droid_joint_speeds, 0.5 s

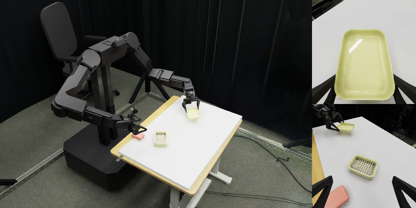R joints -47 65 70 -93 -62 27 4, 446 -246 171, 51 75 -42, 82 -57 -1, 98. L joints 30 -20 -3 60 10 -59 -31, 557 212 46, 53 -58 -61, -78 -61 -10, 83. Camera 1246 -1299 1225, -46 69 -56, 83 55 0

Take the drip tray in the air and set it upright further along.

[-0.01, 0.00, 0.01, 0.00, 0.00, 0.00, 0.00, 0.00, 0.07, 0.00, -0.04, -0.29, -0.08, 0.00, 0.14, 0.26]
